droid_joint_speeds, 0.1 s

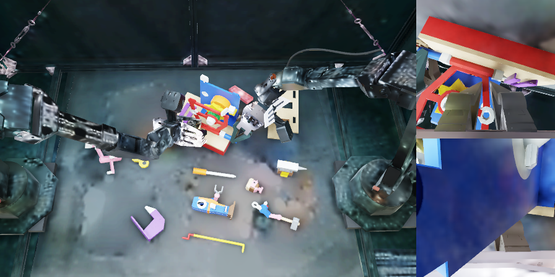R joints -42 15 30 51 50 135, 151 -108 44, -37 47 -80, 73 -38 -57, 12. L joints 8 24 26 -76 -40 25, 195 -4 68, 69 -53 -49, 43 85 -31, 10. Camera -313 -21 961, 45 -1 -89, -1 -100 1

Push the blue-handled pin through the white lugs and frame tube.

[0.00, 0.00, 0.02, -0.02, 0.01, 0.01, 1.00, 0.00, 0.00, 0.00, 0.00, 0.00, 0.00, 0.91]
